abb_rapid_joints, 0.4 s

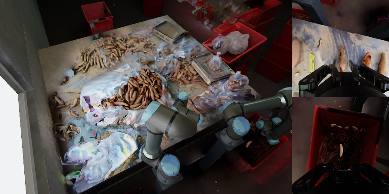R joints -21 -17 105 -179 -91 -34, -65 -816 414, 0 1 -100, 97 23 0, 61. L joints 31 -84 130 -135 -97 -73, 297 -9 818, -11 -2 -99, -24 97 1, 49. Camera -203 563 2071, 54 -28 -80, -46 -89 0
T_ROB_R: MoveAbsJ [-21.4,-16.9,105.2,-178.6,-90.6,-34.0], vmax, fine, tool0;
T_ROB_R: g_MoveTo 60.6;
T_ROB_L: MoveAbsJ [30.6,-83.5,129.9,-134.9,-96.5,-72.8], vmax, fine, tool0;
T_ROB_L: g_MoveTo 48.9;

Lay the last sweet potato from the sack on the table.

T_ROB_R: g_MoveTo 60.5;
T_ROB_L: MoveAbsJ [32.2,-94.2,122.8,-117.1,-96.5,-71.2], vmax, fine, tool0;
T_ROB_L: g_MoveTo 48.6;
